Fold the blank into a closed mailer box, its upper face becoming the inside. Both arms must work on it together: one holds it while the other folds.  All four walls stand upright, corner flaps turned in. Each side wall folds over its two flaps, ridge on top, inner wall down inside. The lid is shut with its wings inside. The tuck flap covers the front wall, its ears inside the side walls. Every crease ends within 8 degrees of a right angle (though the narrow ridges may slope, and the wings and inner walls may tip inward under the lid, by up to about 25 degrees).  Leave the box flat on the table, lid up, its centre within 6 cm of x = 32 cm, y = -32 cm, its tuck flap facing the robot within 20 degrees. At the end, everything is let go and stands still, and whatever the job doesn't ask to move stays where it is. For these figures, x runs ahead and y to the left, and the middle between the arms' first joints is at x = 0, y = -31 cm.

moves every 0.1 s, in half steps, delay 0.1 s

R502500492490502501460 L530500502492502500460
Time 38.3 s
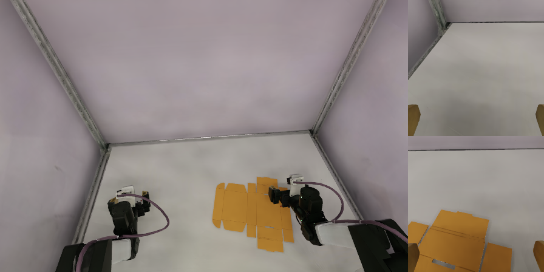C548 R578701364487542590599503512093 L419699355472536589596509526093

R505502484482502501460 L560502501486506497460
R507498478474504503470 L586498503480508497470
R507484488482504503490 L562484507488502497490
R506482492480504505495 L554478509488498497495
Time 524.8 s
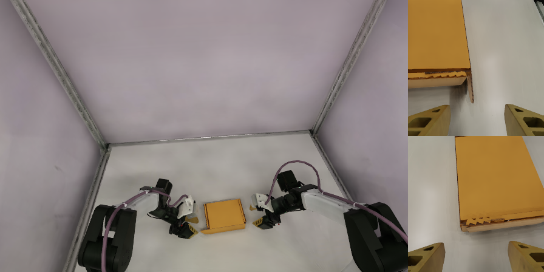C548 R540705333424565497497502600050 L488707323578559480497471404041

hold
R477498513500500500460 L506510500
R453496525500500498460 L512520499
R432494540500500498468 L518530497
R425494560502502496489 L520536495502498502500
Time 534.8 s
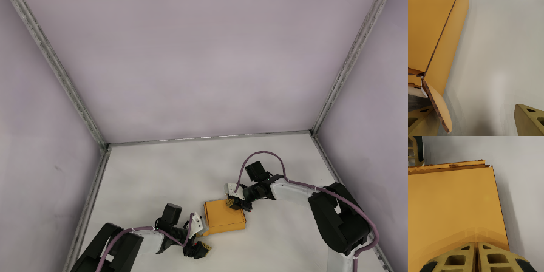C548 R518709347426567497496500600000 L498717314582557502525467409057

R504504492 L499492520508490502500
R504504494 L499492518508492502500
R504504494 L499492518508494500500
R504504494 L499490514508498498500
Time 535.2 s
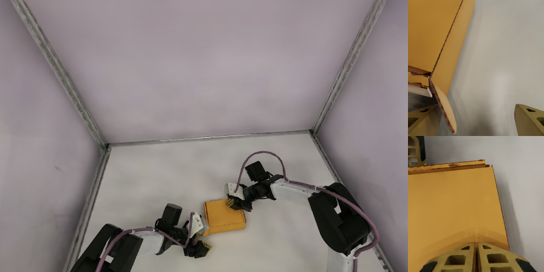C548 R518709347426567497496500600000 L498717315581558506529468410057

R504504494 L502490508506500498500
R504504494 L504490506504502496500
R502504494 L504490504504502496500
R502504494 L504492502
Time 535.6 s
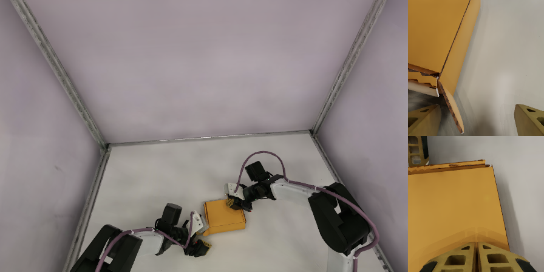C548 R518709347426567497496500600000 L498717316581559508531469410057

R504504494 L504492502
R504504494 L502494500
R504504494 L502494500
R504504494 L502494498
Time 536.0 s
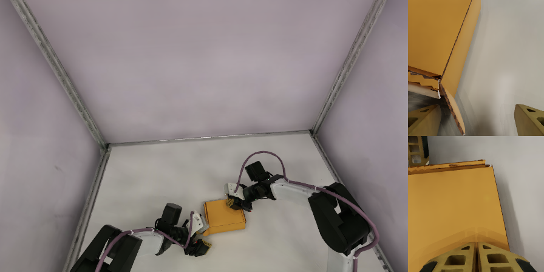C548 R518709347426567497496500600000 L498717317581558508531470410057

R502504494 L504496498
R504504494 L504496498
R504504494
R502504494
R504504494
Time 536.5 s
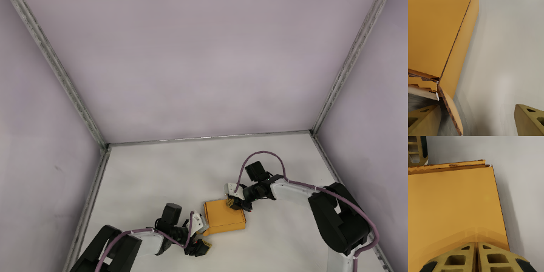C548 R518709347426567497496500600000 L498716317582557508530470410057

R504504494
R504504494 L504500500498488502500
R504504494 L508500502498478506500
R504504494 L510502501494466508500
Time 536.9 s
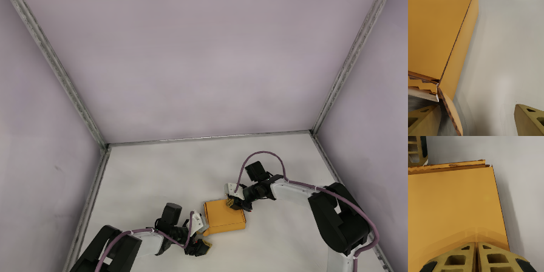C548 R518709347426567497496500600000 L499716317582557509531470410057

R504504494 L512504503491458512500
R504504494 L506508508493464510500
R502504494 L501508512496472508500
R502504494 L497510516498478506500
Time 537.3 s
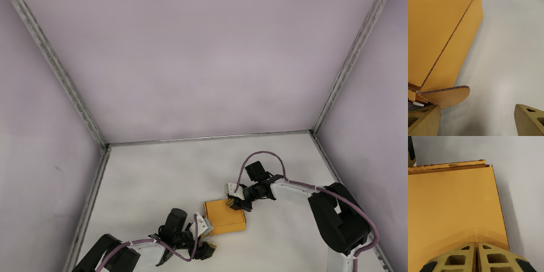C548 R518709347426567497496500600000 L502715315579559516541468414057

R502504494 L499508510500484506500
R504504494 L500510506500488506500
R504504494 L498508506500490506500
R502504494 L496508506500492504500
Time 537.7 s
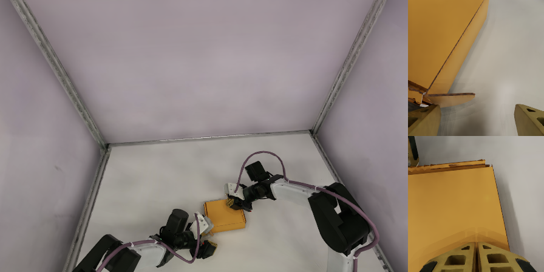C548 R518709347426567497496500600000 L502715316578560519545468417057

R504504494 L496506504500494504500
R504504494 L496506504502494504500
R502504494 L496506504500494504500
R502504494 L496506504500494504500
R502504494 L498506504
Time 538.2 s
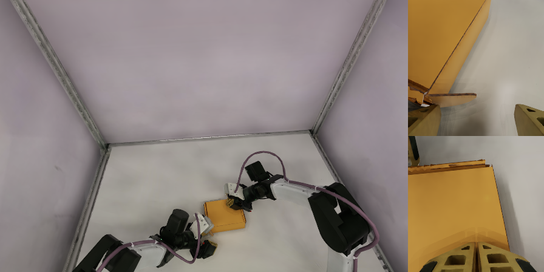C548 R518709347426567497496501600000 L502715316577561520547468418057

R504504494 L498504502
R504504494
R502504494
R502504494
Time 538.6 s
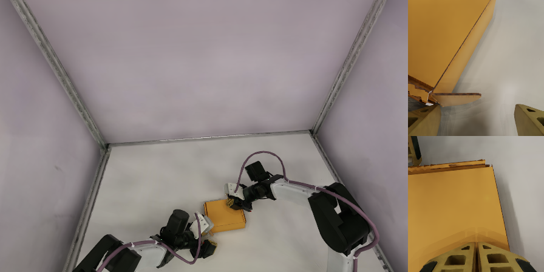C548 R518709347426567497496501600000 L502716317576562522549469418057

R502504494
R502504494
R502504494 L496500498
R502504494 L492500498
R504504492 L488500495
R505504490 L484498497
R505504486 L488496497
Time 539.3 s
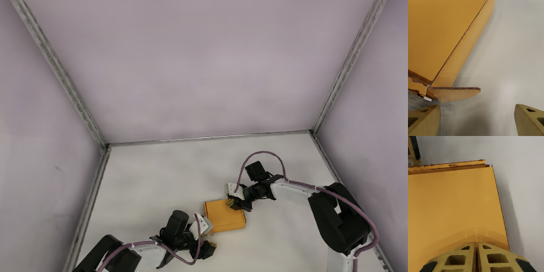C548 R518709347426567497496501600000 L501716316575562521549469419057

R505504484 L492496500
R505504482 L494498500
R505504480 L494498500
R505504478 L494498500
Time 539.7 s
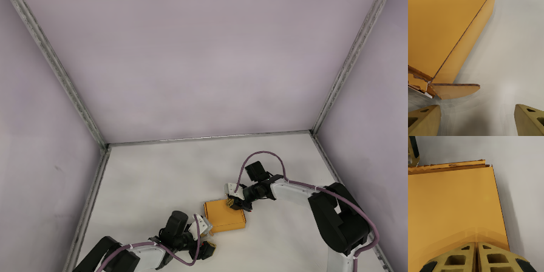C548 R518709347426567497496501600000 L501716316575562522549469419058

R505504476 L494498500
R505504476 L496498498
R505504478 L498498496
R505504484 L500500494
